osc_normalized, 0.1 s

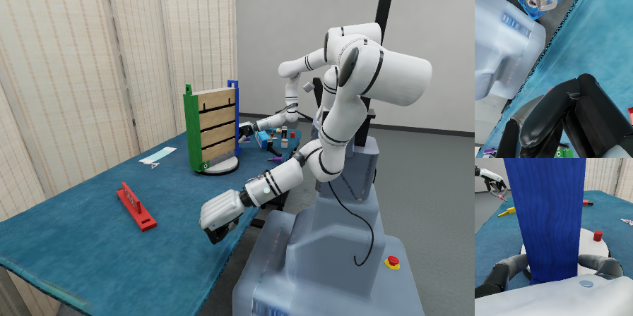R 438 -129 88, 14 96 -26, 99 -16 -5, 60, tips -4 84 135, -14 134 153, -15 87 76, -34 79 72, -51 80 66. L 231 456 56, 21 -35 -91, 86 51 0, 16, tips 1 95 118, 21 114 147, 21 87 84, 37 78 73, 54 80 67. Camera 1 906 486, 34 -85 -40, -93 -37 -1

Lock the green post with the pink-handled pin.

[0.000, 0.000, 0.000, 0.000, 0.000, 0.000, -0.06, 0.000, 0.000, 0.000, 0.000, 0.000, 0.000, 0.000, 0.000, 0.000, 0.000, 0.000, 0.000, 0.000, 0.000, 0.000, 0.006, -0.010, 0.005, -0.010, 0.001, 0.003, 1.00, 0.000, 0.000, 0.000, 0.000, 0.000, 0.000, 0.000, 0.000, 0.000, 0.000, 0.000, 0.000, 0.000, 0.000, 0.000]
